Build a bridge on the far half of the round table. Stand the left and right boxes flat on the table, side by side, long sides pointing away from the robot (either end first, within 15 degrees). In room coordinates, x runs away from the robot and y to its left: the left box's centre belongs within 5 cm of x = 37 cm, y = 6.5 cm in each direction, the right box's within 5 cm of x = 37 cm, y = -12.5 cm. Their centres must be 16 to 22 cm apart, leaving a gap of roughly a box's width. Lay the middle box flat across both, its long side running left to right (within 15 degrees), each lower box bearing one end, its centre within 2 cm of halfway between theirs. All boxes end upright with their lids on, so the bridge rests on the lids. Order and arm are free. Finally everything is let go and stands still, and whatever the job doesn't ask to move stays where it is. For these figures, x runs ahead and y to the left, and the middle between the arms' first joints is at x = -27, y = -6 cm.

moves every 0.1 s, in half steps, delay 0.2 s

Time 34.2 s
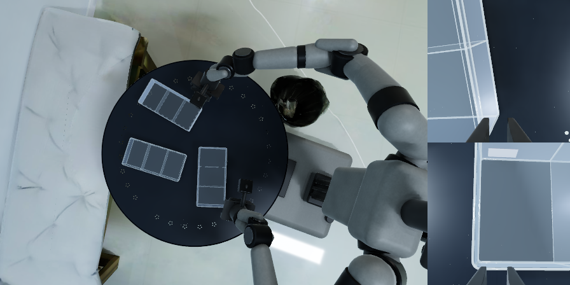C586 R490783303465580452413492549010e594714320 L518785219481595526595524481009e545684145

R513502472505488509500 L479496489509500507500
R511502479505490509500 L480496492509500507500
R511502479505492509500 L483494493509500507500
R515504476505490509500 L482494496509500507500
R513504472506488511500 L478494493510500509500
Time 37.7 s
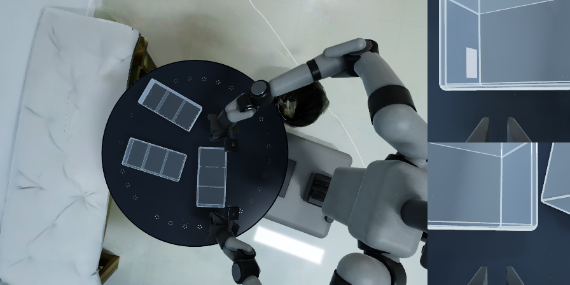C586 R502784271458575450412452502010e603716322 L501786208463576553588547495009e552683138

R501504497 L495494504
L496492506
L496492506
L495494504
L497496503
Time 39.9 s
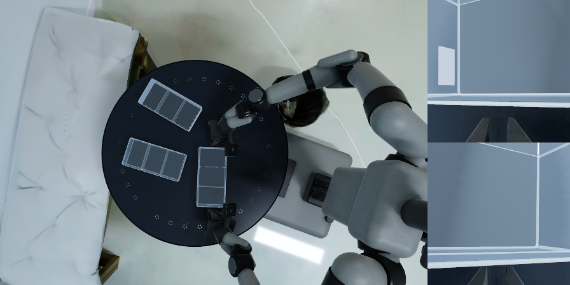C586 R501797267458575449413451501010e601725317 L498797210460574554587550495009e549693141

R502504476 L513510519
R503502478 L511506517
R503500480 L511502517
R504500482 L511500517
R506500481 L509500518
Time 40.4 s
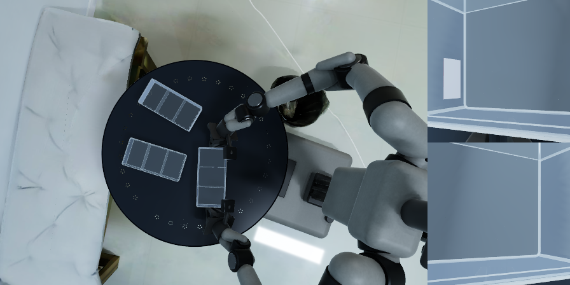C586 R501798266457576451412452502010e600725316 L498798211460575553587550496009e549695141

R506490481 L511490517
R505478483 L511480517
R505468483 L510470516
R498458484495496504500 L500460517
R496454484495496504500 L497458516e508482487
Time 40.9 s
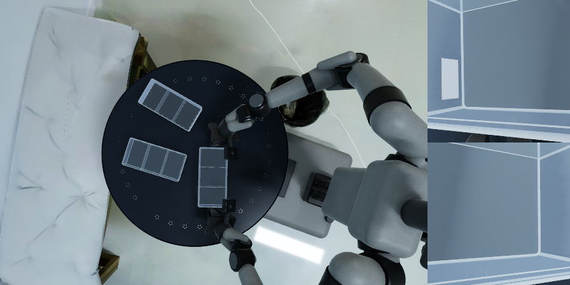C586 R502797266457577452412452502010e601724317 L500797211461576551588548495009e549694140

R496456484 L500458517e510484488
R495458487 L498462518
R495460487 L500466519
R494458489496498501500e504494505 L495462521
R490456491e502494506 L492456524
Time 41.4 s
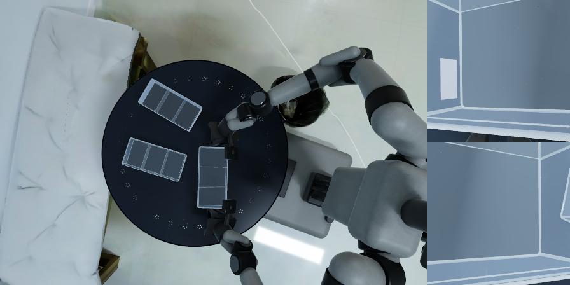C586 R502790267457576452413452502010e602721319 L499790212461577551588548495009e551690138

R490458491 L491460522503504501500
R491464493496500499500 L492462524503506501500
R488460496 L489462529504506501500
R483456500 L486460531504504501500
R483458500497500503500 L484460531504504501500
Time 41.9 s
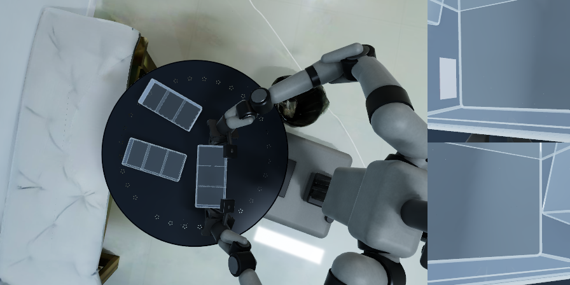C586 R500784268457577452412452503010e602720321 L497783213462577551588548493009e551686138

R485460499 L486462531505504502500
R489470493 L490472525505504502500
R494478489 L497482522504504501500
R498484488 L500488519
R498484488 L500488519
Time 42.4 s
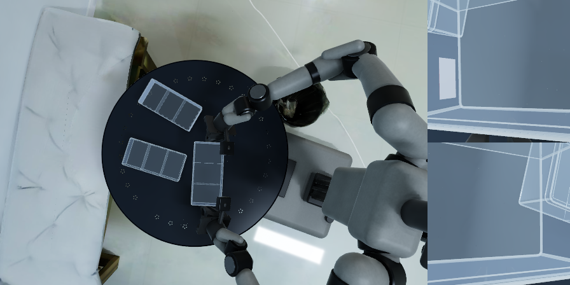C586 R498779270456576453413452504010e602718321 L494779215462577552587548493009e551684138

R495484487 L500486519
R495484487 L500486519
R496486489 L500488517
R498486488 L502490516
R498488488 L502490516
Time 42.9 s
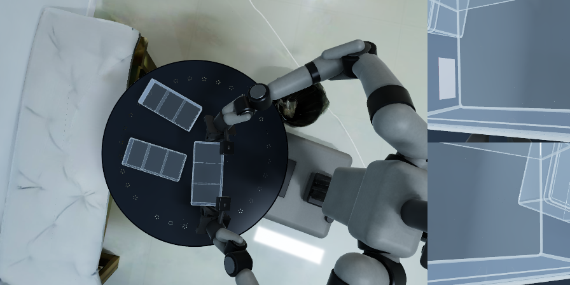C586 R498779270456576453412452504010e602717322 L494779215462577552587548492009e551684138

R498490488 L504492516
R498490488 L504492516
R498490488 L504492516
R498490488 L504492516
R498490488 L504492516
R498490488 L504492518
R498490488 L504492516
R498490488 L504492516
R498490488 L504492516
R492490495496500501500 L494492524
R485490501 L484492531504506501500
R481492505496502501500 L479492535504506501500
R480492503 L481494535504506501500
R483492500496500501500 L484494531504506501500
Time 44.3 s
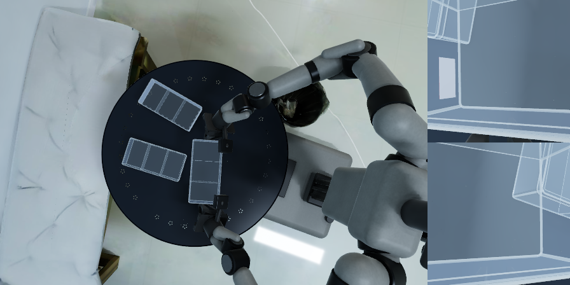C586 R496779273455576454413452506010e601717321 L491778218463577552587548492009e549686139

R483490500496502501500 L484494531504506501500
R481490500 L482494532503508501500
R480492503496502501500 L481494535503508501500
R479490506 L479492537504508501500
R482490502499500503500 L483492534504508499500
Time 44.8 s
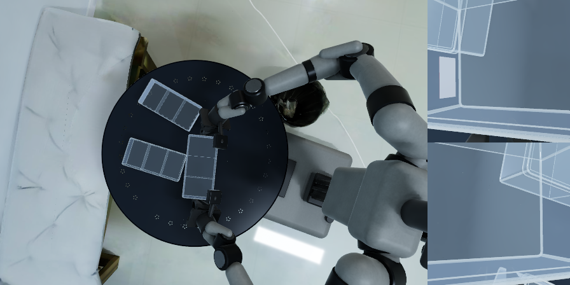C586 R492779276453576455413452509010e600718321 L486779222464577553587548489009e546689142

R480490503499502503500 L483492534504508501500
R480490503 L481492535504508501500
R479492506496502501500 L481494537504508501500
R479492506 L484494538504508501500
R480492503497502503500 L484494533504508501500
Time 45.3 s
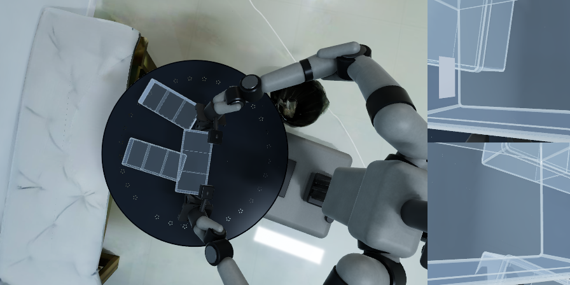C586 R489779280452576456413452512010e598718320 L480779226466577555587548487009e544692145

R479490501 L483494534503508501500
R478490504499502503500 L483494534503506501500
R477490506 L483492536504506501500
R477488506499502503500 L481492537504508499500
R480490503 L484494533504508499500
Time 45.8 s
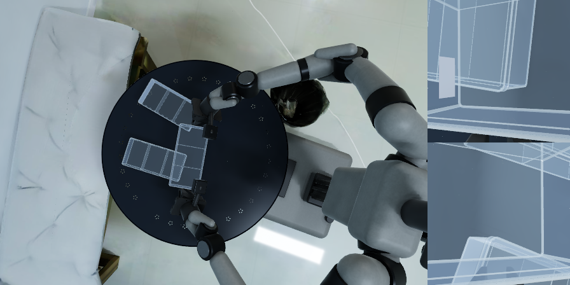C586 R485779285450576458414452515010e596719319 L474779231468577556586548484009e541695149

R478490504499500503500 L484494533504508501500
R479490506499500503500 L485496535504508501500
R477490506499502503500 L483496536503508501500
R477492506 L486496537502508499500
R478490504499500503500 L487496534504506499500
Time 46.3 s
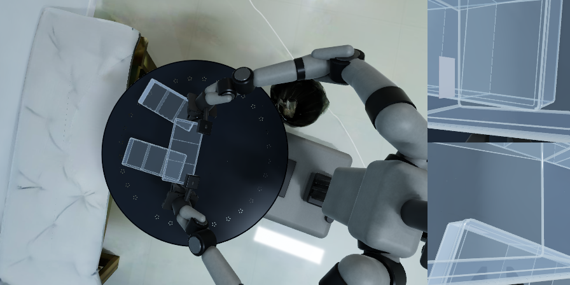C586 R481779288449576459414452518010e593719318 L469779235470576557586548481009e538698153

R478488504 L485494535504506501500
R476490504499500503500 L485494535504508501500
R477492506501502502500 L485496535502508499500
R476490504 L485496535502508499500
R478490504499502503500 L487494534504508501500
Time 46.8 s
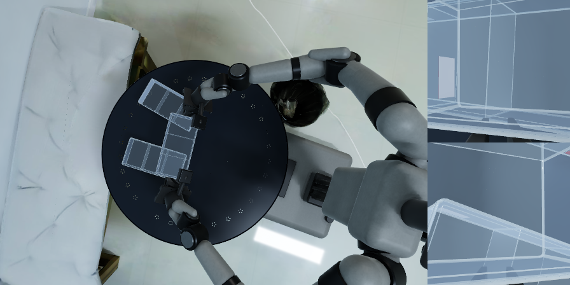C586 R477779293448576461415452521010e590719316 L463779240472577558585548478009e536701158

R477488506 L486494537504506501500
R475490507 L485496535502506499500
R473490508 L486496539502506499500
R471488508501500502500 L486494537504506499500
R474488505 L487496534504504501500
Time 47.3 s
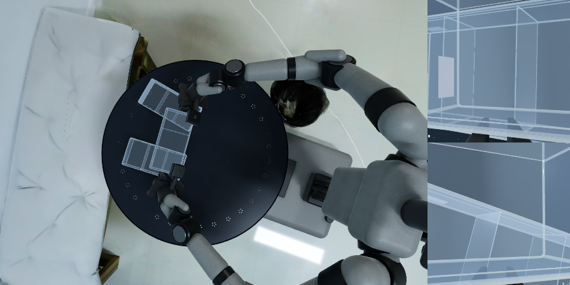C586 R473779297447576462415452523010e587719314 L458779245473577558584548476009e533704165

R474492505 L487498534
R472494506 L487500534
R470496506 L486500537
R469494507 L486500537
R477492500 L494498530
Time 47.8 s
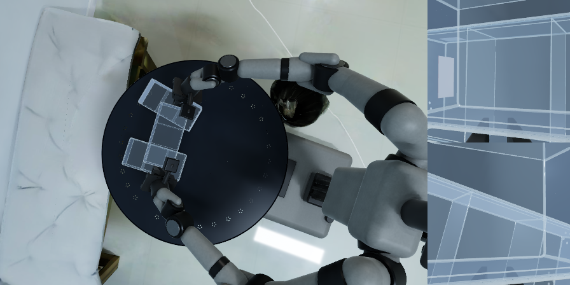C586 R468780302447576462415453524010e581718310 L452780249473576559584548476009e531706171

R482500496 L499506526
R483508493 L497514522
R485512493 L500520523
R488512490 L505520519
R490510489 L511524517
